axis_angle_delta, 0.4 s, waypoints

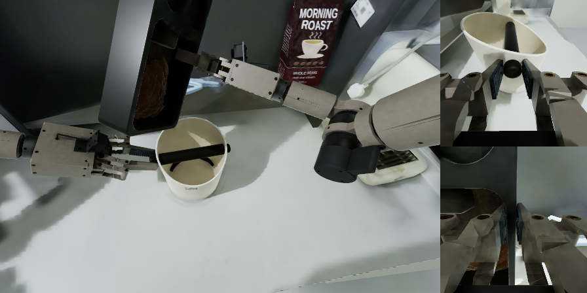R 641 -39 270, 60 80 0, 62 -47 -63, 9. L 518 55 117, 2 -90 -43, -100 -2 0, 25. Base. Head -12 54. Camera 262 -12 497, 57 -18 -80, -19 -98 8

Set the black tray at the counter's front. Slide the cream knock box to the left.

right position: -0.7 -0.7 0.0; rotation: 0.66 -0.71 0.25 7.7; gripper: 0.0
left position: 0.0 0.0 0.0; rotation: -0.78 0.57 0.27 0.7; gripper: 0.0
base: -0.1 0.0 0.0
head: 0.2 -0.2
